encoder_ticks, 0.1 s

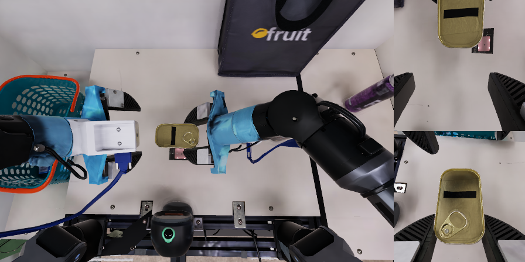R joints 27 85 -62 41 54 97, 243 -4 321, 7 63 -77, 100 0 9, 53. L joints -28 71 -64 -11 63 69, 246 116 356, 30 -35 -89, -95 -1 -31, 87. Camera 141 -25 731, 28 1 -96, 1 -100 -1
2360,3016,1341,2510,2663,3156,53,1727,2851,1320,1920,2769,2830,87

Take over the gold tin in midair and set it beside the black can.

2311,2992,1347,2503,2672,3157,13,1830,2771,1357,1887,2792,2929,88
